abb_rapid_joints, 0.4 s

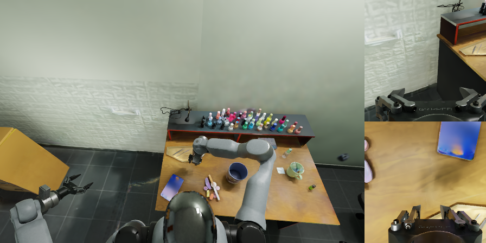R joints -145 -70 84 90 7 8 -48, 487 -37 68, 7 17 -98, 34 92 18, 37. L joints 135 -39 -113 -91 -41 24 75, 307 589 284, 73 -39 -57, -47 -88 0, 102. Camera -69 2 1272, 62 2 -78, 0 -100 -3
T_ROB_R: MoveAbsJ [-145.4,-69.7,84.1,89.6,6.6,7.6,-48.4], vmax, fine, tool0;
T_ROB_R: g_MoveTo 36.6;
T_ROB_L: MoveAbsJ [134.8,-39.3,-112.7,-91.2,-40.6,23.9,75.1], vmax, fine, tool0;
T_ROB_L: g_MoveTo 101.8;

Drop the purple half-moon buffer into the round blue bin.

T_ROB_R: MoveAbsJ [-141.5,-65.6,80.5,98.1,-1.4,16.8,-48.4], vmax, fine, tool0;
T_ROB_R: g_MoveTo 37.4;
